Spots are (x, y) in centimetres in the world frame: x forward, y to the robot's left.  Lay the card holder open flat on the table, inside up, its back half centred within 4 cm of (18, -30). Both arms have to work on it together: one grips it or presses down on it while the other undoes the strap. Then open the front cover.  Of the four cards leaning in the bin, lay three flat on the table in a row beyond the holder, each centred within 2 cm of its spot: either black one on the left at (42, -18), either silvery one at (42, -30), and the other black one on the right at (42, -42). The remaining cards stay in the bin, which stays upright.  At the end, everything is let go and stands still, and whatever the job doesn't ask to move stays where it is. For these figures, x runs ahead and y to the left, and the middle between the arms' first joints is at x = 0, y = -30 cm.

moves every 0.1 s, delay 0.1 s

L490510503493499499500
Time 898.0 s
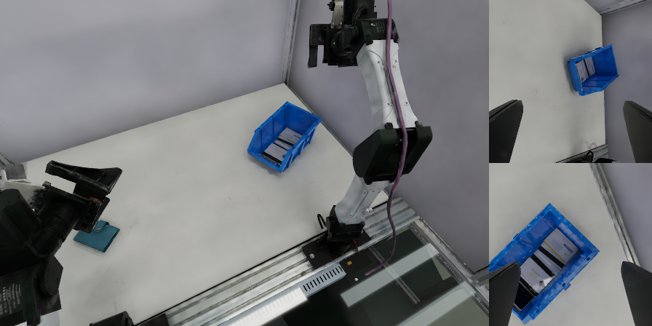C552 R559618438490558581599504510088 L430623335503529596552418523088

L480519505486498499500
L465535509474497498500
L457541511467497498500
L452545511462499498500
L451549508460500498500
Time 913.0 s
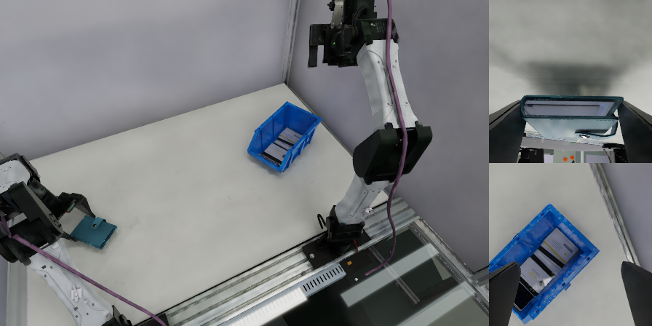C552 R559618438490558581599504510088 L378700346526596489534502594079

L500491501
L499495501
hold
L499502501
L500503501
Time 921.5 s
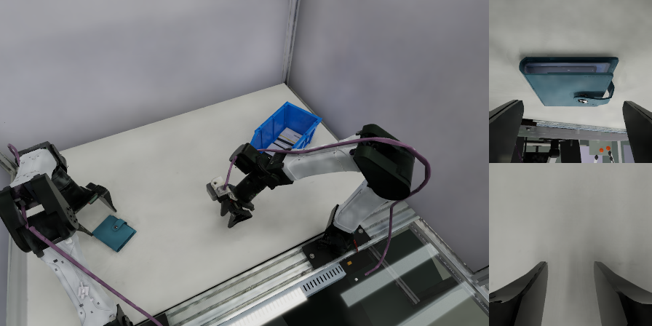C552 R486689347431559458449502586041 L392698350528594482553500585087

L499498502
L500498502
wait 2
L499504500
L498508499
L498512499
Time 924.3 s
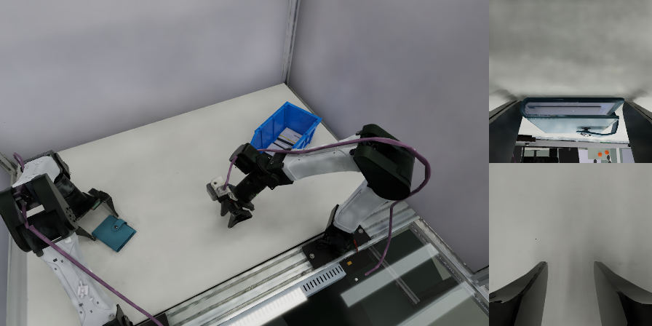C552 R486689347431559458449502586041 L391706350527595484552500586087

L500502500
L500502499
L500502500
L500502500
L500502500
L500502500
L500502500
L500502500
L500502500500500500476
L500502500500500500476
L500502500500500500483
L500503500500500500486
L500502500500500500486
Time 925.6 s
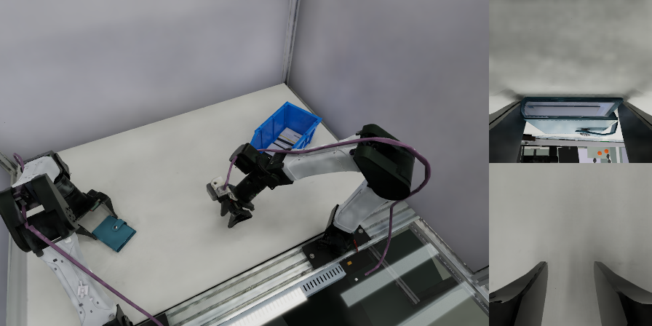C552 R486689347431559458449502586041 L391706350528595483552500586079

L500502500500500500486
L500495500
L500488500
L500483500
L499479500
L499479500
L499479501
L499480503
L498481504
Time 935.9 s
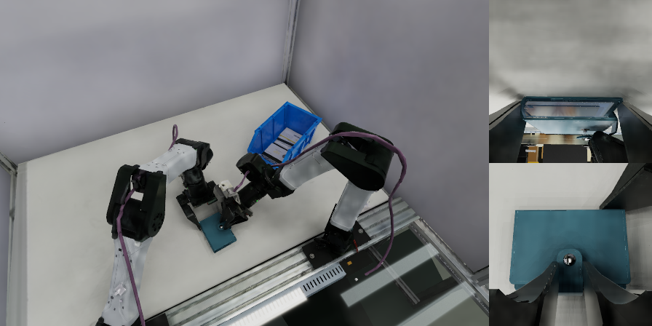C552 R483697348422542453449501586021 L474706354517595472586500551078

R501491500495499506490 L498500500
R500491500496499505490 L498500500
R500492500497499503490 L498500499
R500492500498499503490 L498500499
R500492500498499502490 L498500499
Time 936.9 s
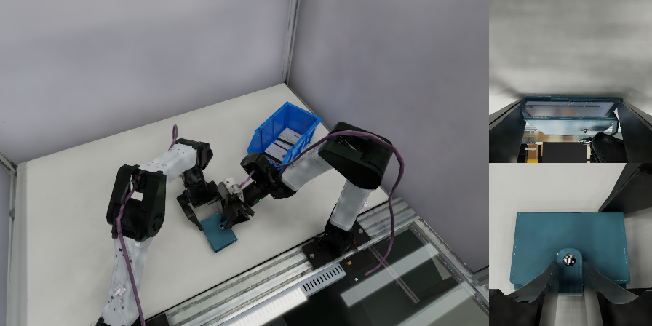C552 R484696348421537451449503586021 L474706354518594472586499551078

R498495500 L498501500
R498495500 L498501500
R498495500 L497501501
R498495500 L497501501
R498495500 L497501501
R498496501 L498501501
R497496501 L497501501
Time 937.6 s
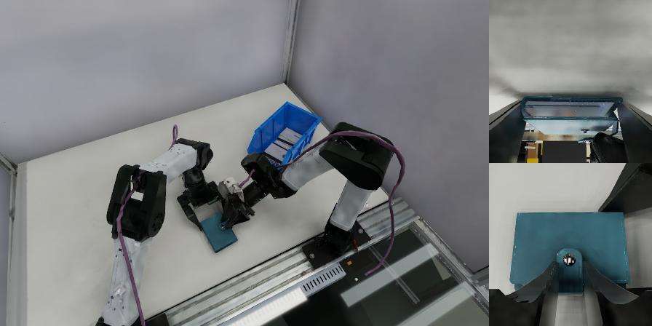C552 R484696347421537451449503586021 L475706354518594471586499551078

R497496501 L497502501
R497496501 L497502501
R497497501 L497502501
R498497501 L497502501
R498497501 L497502501
R498497501 L498502501
R498497501 L498502501
R498497501 L498502501
R498497501 L497502501
R498497501 L497502501
R498498501 L498502501
R498498501 L498502500
R498498500 L498502500
R498498500 L498503500
R499498500 L498503500
L499503500
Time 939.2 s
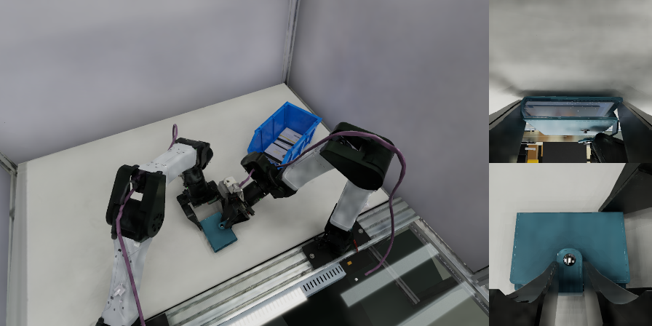C552 R484696348421536451449503586021 L474705354518594472586499551078

L499503499
L499503499
L499503500
L498503500
L498503500
R499499500500500501520 L499503500500500501514
R499499500500500501520 L499503500500500501510
R500501500500500500516 L502502499499500499509
R507517499498502493500 L509499497497498495500
R511526498496504489500 L509499497497498494500
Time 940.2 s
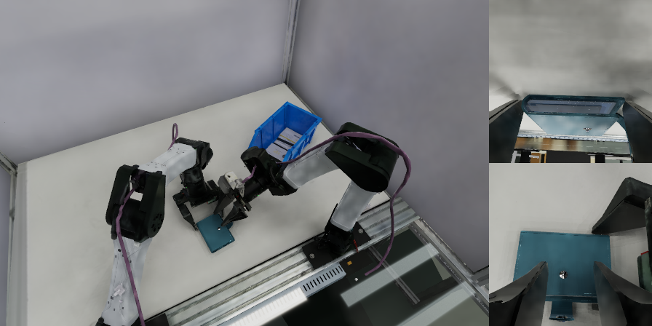C552 R481688348419529449446494584040 L472706355511596474587503550087

R511526499496504489500 L509500497498498494500
R510524499497504489500 L509500498498498494500
R516512502499503488500 L510489497500499496500
R520497506502503488500 L509477497501498497500
R529483514505502488500 L508466497504498498500
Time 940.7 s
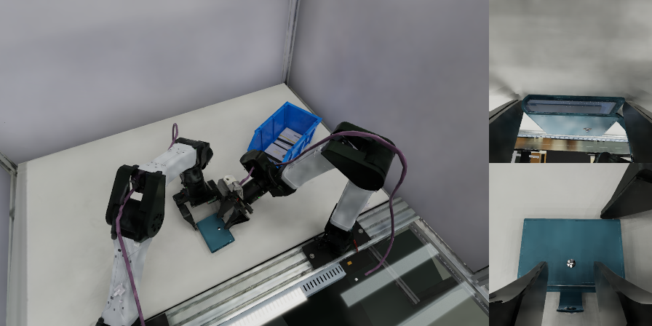C552 R484694348421536450447502585040 L472706355511596474587503550087

R532470523509500491500 L508455499506498499500
R535472528503503488500 L506442497508499500500
R540482525496506484500 L506434495509499500500
R531495515483511479500 L492428489509501500500
R519500507475516478500 L479425484509503500500
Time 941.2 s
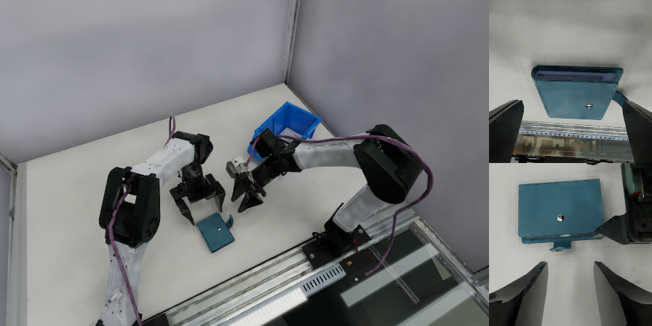C552 R495686358423548458455507589040 L471697355507598481586504551087

R506500503469520479494 L464424477507505500500
R500500505466524479494 L454426472506507500500
R496497509465527479494 L441437465505509501500
R493494513466529480500 L434447460505511501500
R491493513466529480500 L427460453505513502500
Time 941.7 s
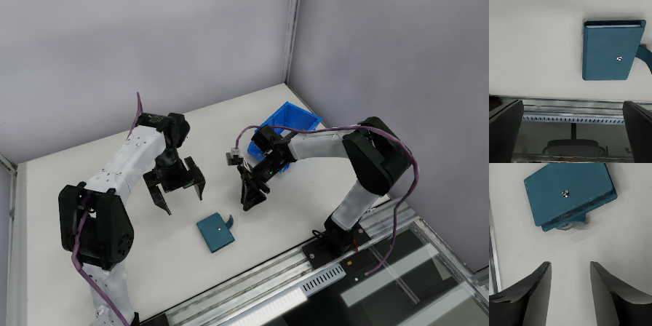C552 R498688360426553457485548586034 L455673351502600495588501548087

R491493514466530480500 L422469453507515502500
R490493515467529480495 L424476455508516502500
R490493516468529481495 L428480460509517501500
R490493515471527482494 L438483468510517501500
R491493514472525483500 L447486475510517500500
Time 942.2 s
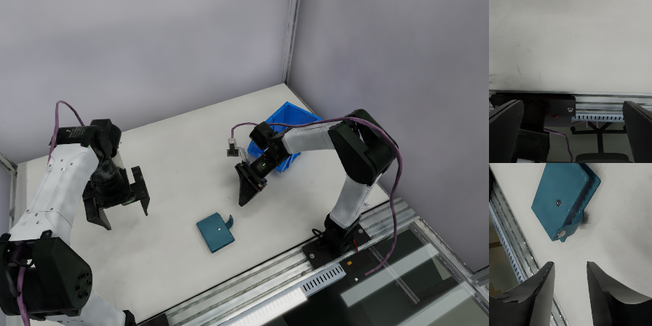C552 R497689363427556460527577558028 L423663335496600503591503542087

R487498510476522486500 L459489481509516500500
R484502507479519488500 L468491486508515499500
R480507502487514492500 L479493491508514498500
R477511499493509497500 L486493494507512497500
R475512495498504500500 L495494498506510497500
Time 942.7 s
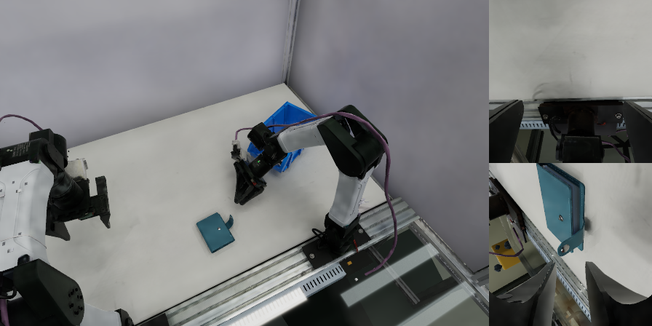C552 R494691364428558462552581526026 L405661327492599509594504534087

R477515493 L503495501506508496500
R480514494 L508495503506507495500
R482512496502502502500 L509495503506505495500
R487506499502502502500 L509495503506504495500
R491502501502502502500 L509495503506504495500
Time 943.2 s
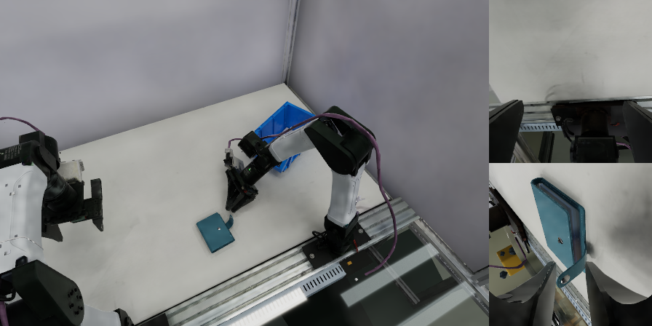C552 R488697361429559462554581523026 L403660326492599510595505529087

R494500502502501502500 L509496503505503495500
R495500501 L507497502504502496500
R497500500 L505500502502501497500
R497500499 L502501501
R497500499
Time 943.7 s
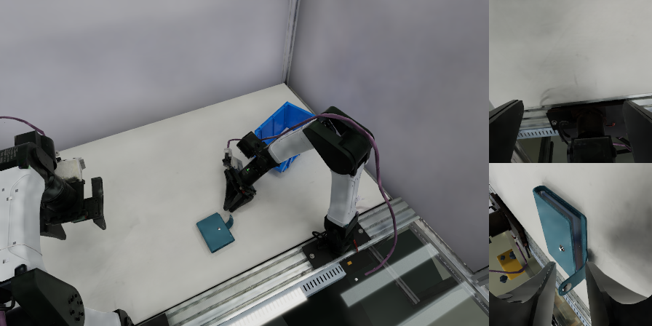C552 R486697362428559463554581523026 L405659327496599515596500527087

R498500499
hold
hold
hold
hold
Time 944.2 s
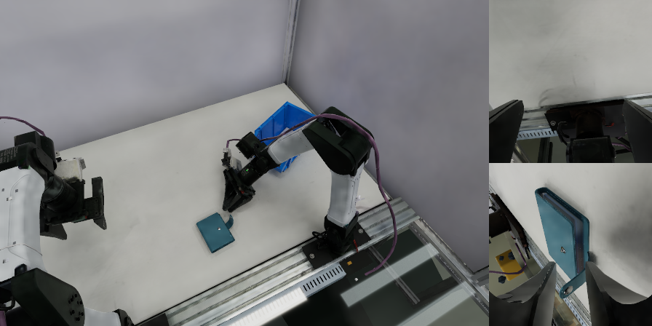C552 R486697362427558464553581524026 L405659327497599516596499526087

R496503497
R491506495500499500500
R487508493
R486508493500498500500
R486504496
R485501498
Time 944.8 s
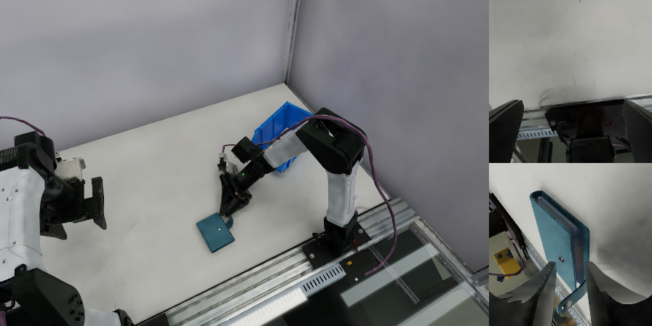C552 R483700358429559461554581525026 L405659327497599516596499526087

R484497499
R483495499
R483494500
R483494501502501502500
R486494503502501503500
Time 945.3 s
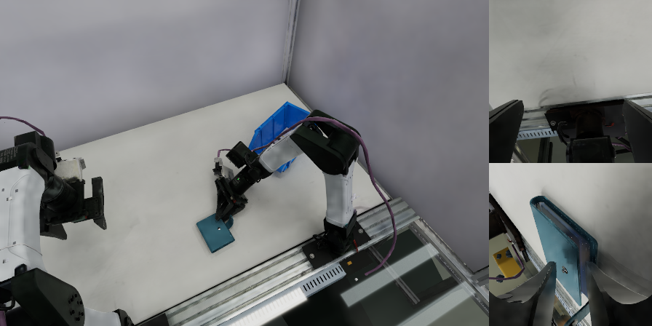C552 R480702355430559460554580525026 L405659327497599516596499526087

R488493505502501503500
R490493506502501503500
R491494506502500502500
R492494506
R492494506
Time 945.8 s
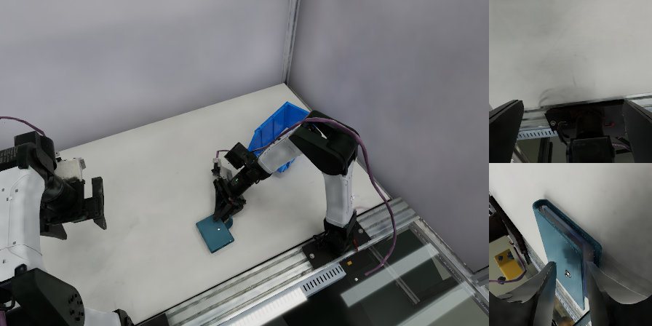C552 R478702355429559461554581524026 L405659327497599516596499526087

R493495505
R496496503
R498498501
hold
hold
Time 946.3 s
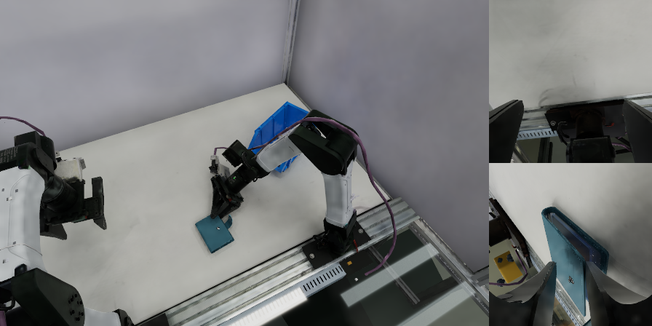C552 R476700357428558462553581525026 L405659327497599516596499526087

hold
hold
hold
R498491498
R495482496
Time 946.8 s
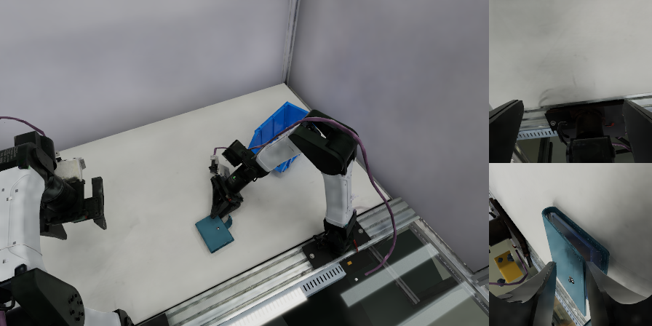C552 R476700356429559462553581525026 L405659327497599516596499526087

R491474494
R488467492
R484464490
R481465489500502502500
R478472487499503501500
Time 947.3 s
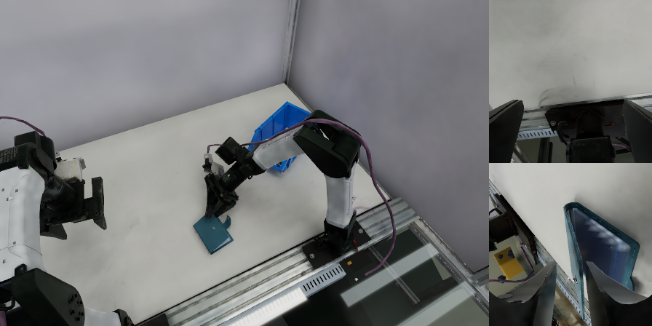C552 R472694353430559460553580528026 L405659327497599516596499526087

R477478486499503501500
R475483486499504501500
R473486487499504501500
R471492488499504501500
R469498490500504502500
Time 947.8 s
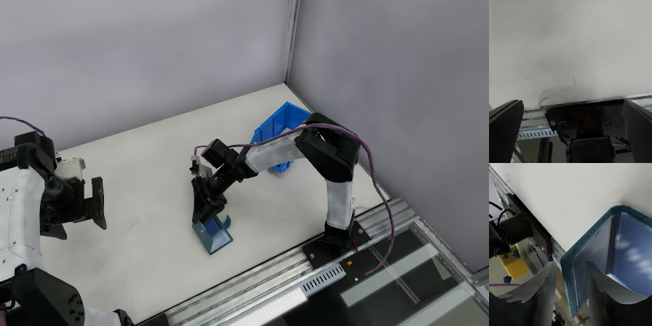C552 R464689346431560460553580528026 L405659327497599516596499526087

R469506490500504502500
R471510491500504502500
R472512493500504503500
R473515494500504503500
R477513497500504503500
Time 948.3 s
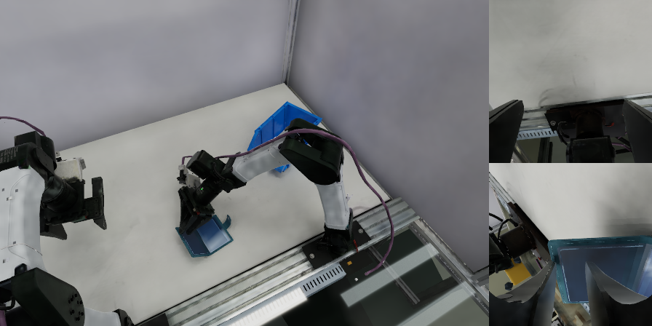C552 R455694340432561459554579527026 L405659327497599516596499526087

R479509499501504504500
R483491502501504505500
R486475504501503505500
R488465505501503505500
R491461504501502505500
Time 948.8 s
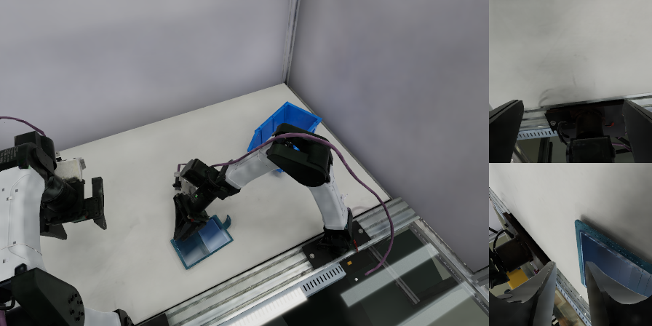C552 R451697339431561460555579526026 L405659327497599516596499526087

R496463502500502504500
R498466501500502503500
R498472501500502503500
R498479501500502502500
R498482501500502503500
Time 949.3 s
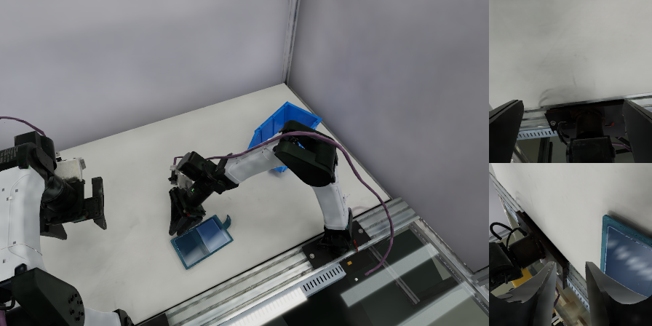C552 R450691339431561461554580527026 L405659327497599516596499526087

R498483502500502503500
R497482502500502504500
R497482502500502504500
R497483502500502504500
R498488502501501503500
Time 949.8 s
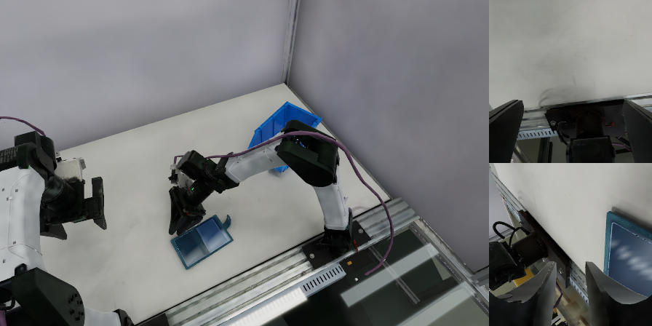C552 R450689339430560461554580526026 L405659327497599516596499526087

R498495502
hold
R499503501
R499502501
R499502501
R499502501
R499502501
R500503500
R500503500
R500503500
R500503500
R507491506
R513479513
R524460522
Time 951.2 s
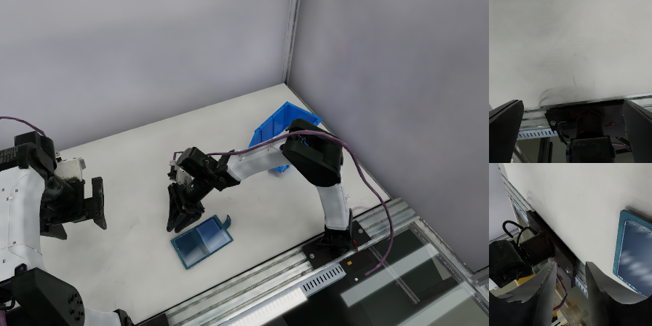C552 R449686339429559462553581526026 L405659327497599516596499526087

R532440529500500500500
R543436538503507496505
R552445540506512489505
R559474539509520479513
R561500541511527470509
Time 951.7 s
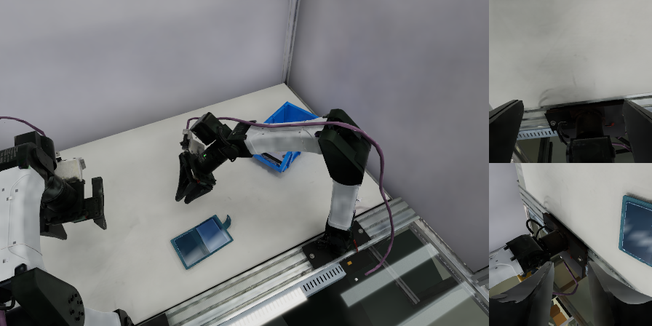C552 R459665354426561473556579525032 L405659327497599516596499526087

R562516542513532465515
R562521546514535463509
R563517550515538464515
R564512552516540466509
R566510552517541466515
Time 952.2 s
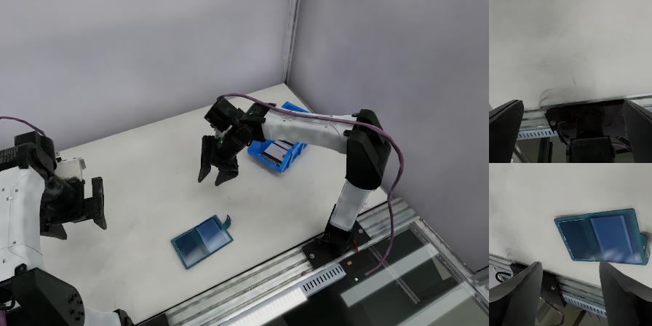C552 R476667369448585509586551511053 L405659327497599516596499526087

R567508552518541466510
R568507552518541466515
R569510553518542465509
R570515551517541464514
R570515548516540464509
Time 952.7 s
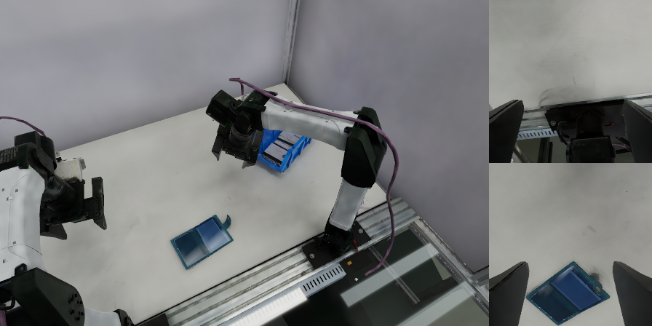C552 R493668388490590542595521477074 L405659327497599516596499526087

R568515545515535467511
R566514543515532470506
R560518537512523477505
R552521531509516482500
R543523524506508487500
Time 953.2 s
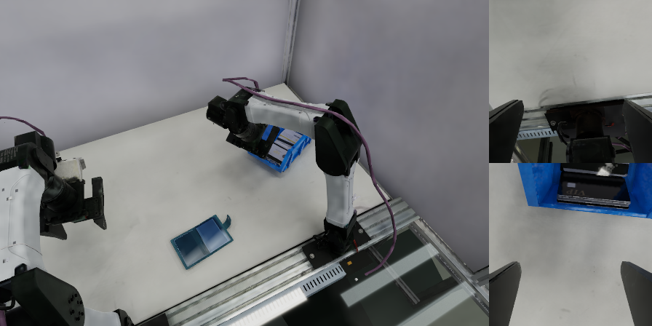C552 R509675404532581550584501445087 L405659327497599516596499526087

R537528520503505489500
R530526515501502491500
R525521513501501492500
R521516507500500492500
R519512502500499491500
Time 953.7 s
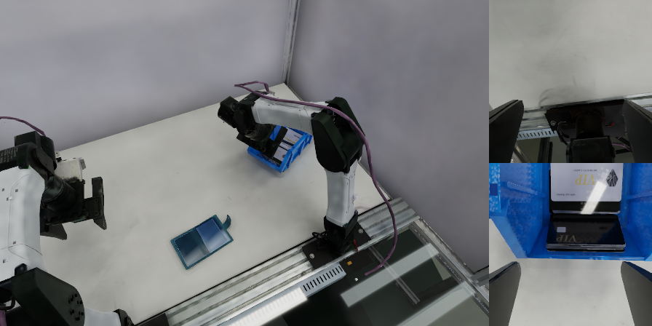C552 R516681412537578551580501440087 L405659327497599516596499526087

R518509499499500491500
R519509497499500491500
R519508496498501490500
R520508495498501490500
R518507496498501491500
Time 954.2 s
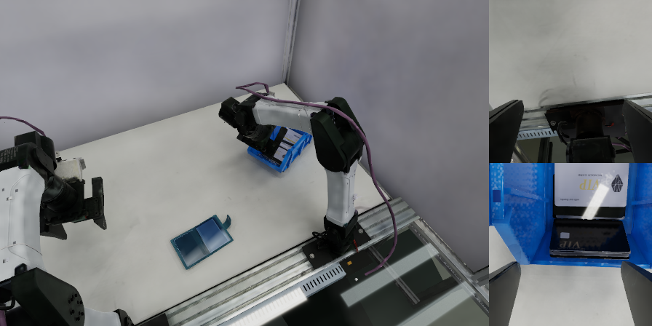C552 R517683413537577552580502441087 L405659327497599516596499526087

R515506495498500493500
R510503496498500495500
R505501497
hold
hold
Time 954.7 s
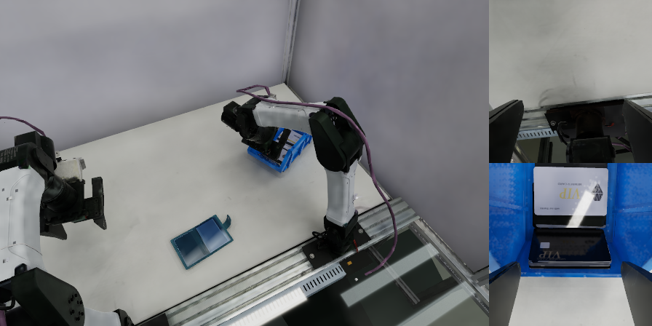C552 R521684412543575551580495440087 L405659327497599516596499526087

hold
R498500501
R498500501
R498500501
R498500501
R498500501
R498499501
R498499501
R499504502
R500510504502499502500
R500515506502499502500
R502519506503499502500
R500516506503499503500
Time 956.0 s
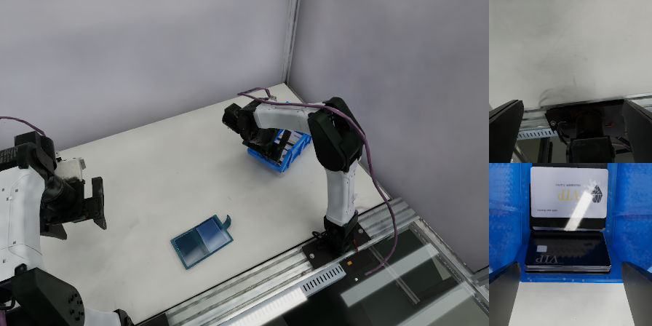C552 R522687412543575551580494441087 L405659327497599516596499526087

R499515506503499503500
R498511505503499503500
R498508504503499503500
R498507502
R499506501
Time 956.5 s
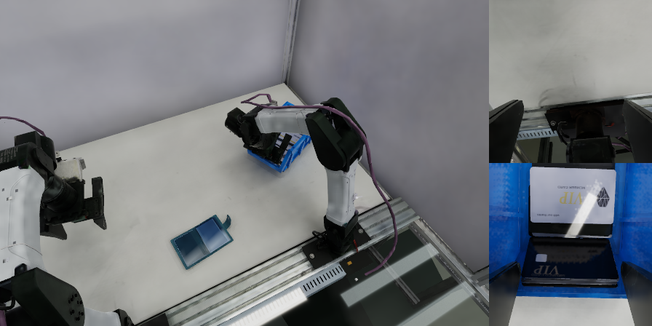C552 R523692413541574553581496441087 L405659327497599516596499526087

R499503501
R499502501
hold
hold
hold
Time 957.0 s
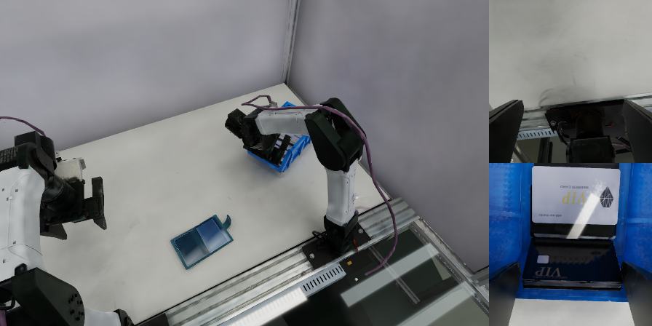C552 R522693414541574553581498442087 L405659327497599516596499526087

hold
hold
R500498501
R500498501
R500498500
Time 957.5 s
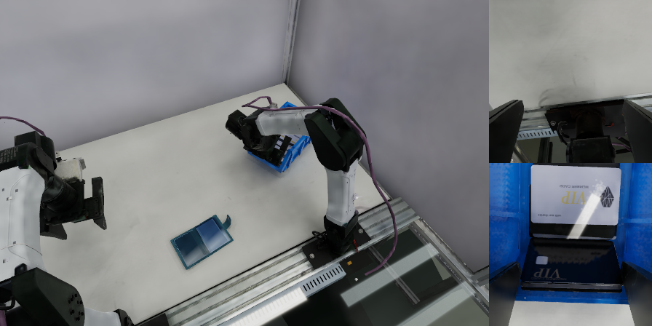C552 R522694414540574554581498442087 L405659327497599516596499526087

R500497500
R500497500
R499497500500501501500
R499497500
R499497500501502501485
R499497500501502501485
R499497500500502501489
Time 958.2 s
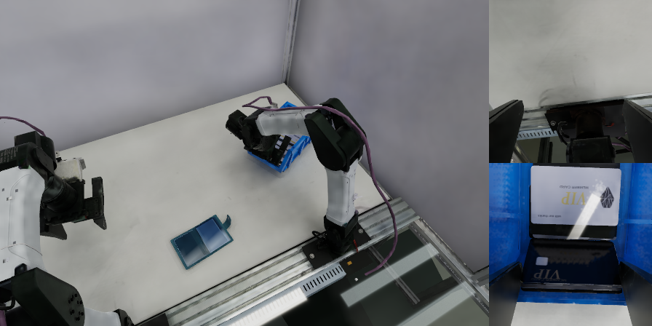C552 R523694414540574554581498442079 L405659327497599516596499526087

R499497500
R499498500
R498497501
R497498502
R497498502
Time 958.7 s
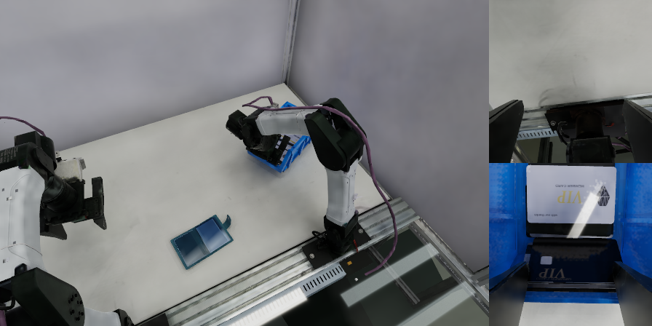C552 R523693413541574553580498440073 L405659327497599516596499526087

R498500501
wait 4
R500499500
R501496501501499500500
R502495500501500500500
R504494500501502500500
R506494498501503500508
R507494497501505499508
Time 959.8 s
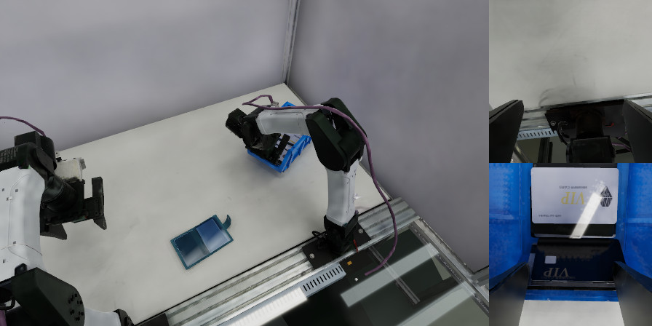C552 R523692413541574553580499440074 L405659327497599516596499526087

R507493497502505499510
R507493497502506499500
R507494498502506498507
R507493498503506498500
R506494499503504498500
